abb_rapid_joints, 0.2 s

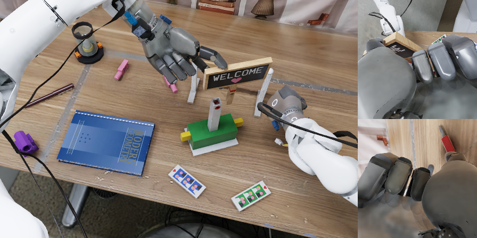R joints -26 -46 -59 -109 -88 -3 45, 588 -132 70, 41 -50 -76, -85 -50 -13, 31, tips -44 -144 235, -41 -182 234, -11 -138 135, 9 -142 131, 21 -151 119. L joints -12 51 56 -96 -31 76 -75, 469 73 344, -58 -81 -7, 10 1 -99, 66, tips -63 134 231, -64 215 230, -18 148 133, 0 151 127, 13 162 117. Camera 28 57 903, 51 11 -86, 20 -98 0
T_ROB_R: MoveAbsJ [-26.4,-45.6,-58.9,-109.0,-88.3,-2.7,44.7], vmax, fine, tool0;
T_ROB_R: g_MoveTo 30.7;
T_ROB_R: Set_thumb [-44.2,-144.0,235.1];
T_ROB_R: Set_index [-41.4,-181.6,234.0];
T_ROB_R: Set_middle [-11.4,-138.4,135.4];
T_ROB_R: Set_ring [9.3,-141.5,131.1];
T_ROB_R: Set_little [21.2,-150.9,118.9];
T_ROB_L: MoveAbsJ [-12.4,51.4,56.3,-96.3,-31.3,76.2,-75.0], vmax, fine, tool0;
T_ROB_L: g_MoveTo 66.4;
T_ROB_L: Set_thumb [-62.8,134.4,230.9];
T_ROB_L: Set_index [-64.3,215.4,229.7];
T_ROB_L: Set_middle [-18.1,147.6,132.8];
T_ROB_L: Set_ring [-0.4,150.7,127.1];
T_ROB_L: Set_little [13.2,162.0,117.1];

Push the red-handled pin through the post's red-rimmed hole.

T_ROB_R: MoveAbsJ [-26.0,-43.7,-62.0,-106.7,-93.9,-2.9,46.2], vmax, fine, tool0;
T_ROB_R: g_MoveTo 32.9;
T_ROB_R: Set_thumb [-44.2,-144.1,235.1];
T_ROB_R: Set_index [-41.3,-181.3,233.9];
T_ROB_R: Set_middle [-11.3,-138.3,135.5];
T_ROB_L: MoveAbsJ [-19.0,51.4,63.4,-89.6,-33.1,74.7,-77.5], vmax, fine, tool0;
T_ROB_L: g_MoveTo 22.9;
T_ROB_L: Set_index [-64.2,215.1,229.7];
T_ROB_L: Set_middle [-18.0,147.5,132.9];
T_ROB_L: Set_little [13.1,162.0,117.1];
